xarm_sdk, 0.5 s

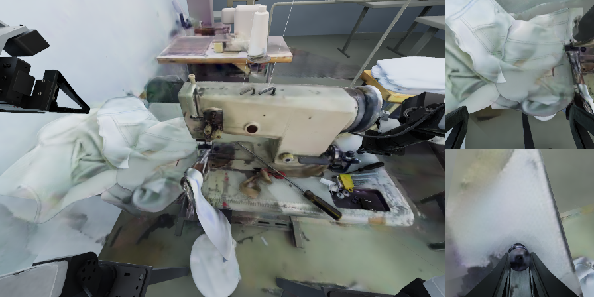R 445 -481 28, 40 -11 -91, -30 -95 -1, 21. L 271 354 322, 49 -1 -87, 0 -100 1, 98. Camera 61 5 476, 62 9 -78, 9 -100 -5
right.set_servo_cartesian([444.9, -481.4, 27.6, -179.1, -24.6, -17.6])
right.set_gripper_position(181)
left.set_servo_cartesian([270.9, 354.2, 322.5, 179.6, -29.7, 0.0])
left.set_gripper_position(850)

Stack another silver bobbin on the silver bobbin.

right.set_servo_cartesian([446.3, -480.7, 27.3, -179.7, -25.1, -17.5])
right.set_gripper_position(145)
left.set_servo_cartesian([270.9, 354.1, 322.5, 179.5, -29.7, 0.0])
